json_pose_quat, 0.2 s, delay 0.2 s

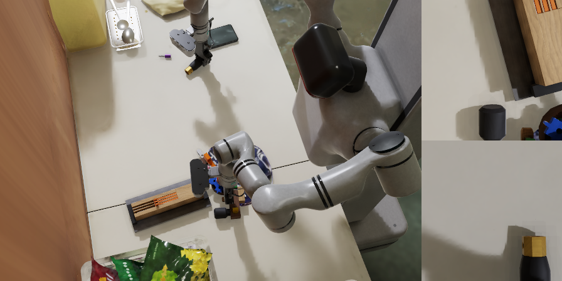R 259 -453 18, -2 -3 -100, 55 -83 2, 29. L 284 67 46, -1 0 -100, -12 -99 1, 16. Camera 436 542 1385, -9 -44 -89, -98 21 0
{"right": {"position": [0.259, -0.453, 0.018], "rotation": [0.011, 0.958, 0.288, -0.012], "gripper": 0.029}, "left": {"position": [0.284, 0.067, 0.046], "rotation": [0.003, 0.998, -0.059, -0.006], "gripper": 0.016}}

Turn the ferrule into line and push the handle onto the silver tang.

{"right": {"position": [0.258, -0.452, 0.038], "rotation": [0.010, 0.957, 0.288, -0.011], "gripper": 0.000}, "left": {"position": [0.284, 0.065, 0.069], "rotation": [0.005, 0.998, -0.060, -0.007], "gripper": 0.018}}
